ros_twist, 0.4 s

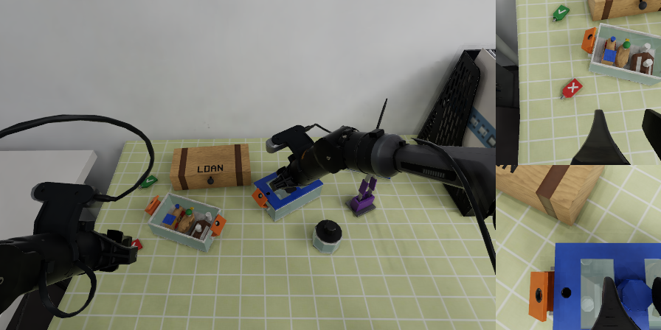R 423 -36 65, 42 26 -87, 51 -86 0, 36. L 222 270 162, 56 -7 -82, -12 -99 0, 36. Camera 13 42 567, 67 2 -74, 0 -100 -3

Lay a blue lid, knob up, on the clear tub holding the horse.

right_twist: {linear: {x: -0.008, y: -0.009, z: 0.036}, angular: {x: 0.00, y: 0.00, z: 0.00}}
right_gripper: {position: 0.038}
left_twist: {linear: {x: 0.000, y: 0.000, z: 0.000}, angular: {x: 0.00, y: 0.00, z: 0.00}}
left_gripper: {position: 0.038}
